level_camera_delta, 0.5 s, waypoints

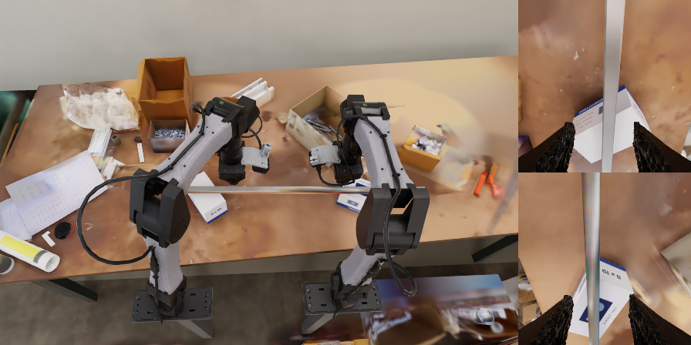R 234 750 468, 0 100 2, 0 -2 100, 49. L -65 751 467, 0 100 1, 1 1 -100, 49. Camera 912, 1 85 53, 100 -1 0

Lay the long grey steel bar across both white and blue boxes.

R500496492497500500501 L497497494499501501501
